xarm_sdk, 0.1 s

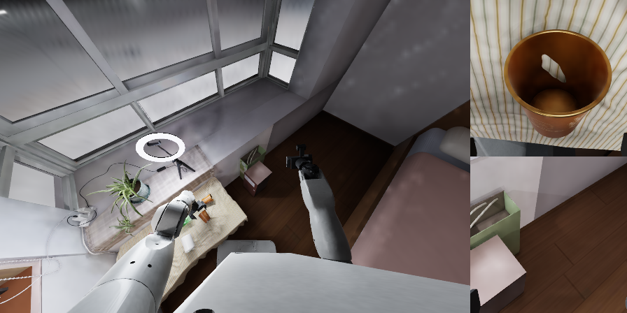R 602 -289 493, 80 -9 -60, 0 -99 15, 89. L 354 357 93, -31 -29 -91, 71 -71 -2, 89. Base. Camera 160 62 1177, 55 2 -83, 0 -100 -3
right.set_servo_cartesian([602.2, -289.2, 492.9, 166.3, -52.1, 11.0])
right.set_gripper_position(842)
left.set_servo_cartesian([354.2, 357.3, 92.7, -178.6, 25.1, 45.6])
left.set_gripper_position(841)
base.move(0.0, 0.0, 0.0)

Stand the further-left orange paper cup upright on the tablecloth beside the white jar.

right.set_servo_cartesian([602.0, -288.7, 490.1, 166.2, -52.1, 11.0])
left.set_servo_cartesian([366.2, 352.2, 84.2, -180.8, 25.8, 45.0])
